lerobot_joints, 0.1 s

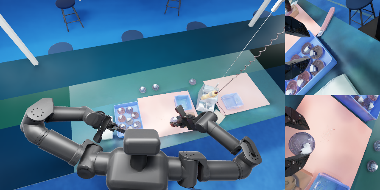R joints -35 -82 44 -131 -82 54 -6, 385 -242 99, 35 33 -87, 68 -73 0, 62. L joints 26 126 8 -143 -51 -20 -10, 262 145 145, 10 -46 -88, 49 79 -36, 56. Camera -90 -11 1272, 50 2 -87, 8 -100 2
{"right_j1.pos": -34.6, "right_j2.pos": -82.2, "right_j3.pos": 44.4, "right_j4.pos": -130.9, "right_j5.pos": -82.4, "right_j6.pos": 54.1, "right_j7.pos": -6.5, "right_grip.pos": 58, "left_j1.pos": 26.3, "left_j2.pos": 125.8, "left_j3.pos": 8.1, "left_j4.pos": -142.9, "left_j5.pos": -50.5, "left_j6.pos": -19.9, "left_j7.pos": -10.2, "left_grip.pos": 51}

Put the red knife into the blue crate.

{"right_j1.pos": -32.6, "right_j2.pos": -87.4, "right_j3.pos": 44.7, "right_j4.pos": -125.5, "right_j5.pos": -82.5, "right_j6.pos": 47.8, "right_j7.pos": -3.6, "right_grip.pos": 48, "left_j1.pos": 36.1, "left_j2.pos": 130.4, "left_j3.pos": 16.5, "left_j4.pos": -144.4, "left_j5.pos": -33.4, "left_j6.pos": -11.8, "left_j7.pos": -18.1, "left_grip.pos": 50}
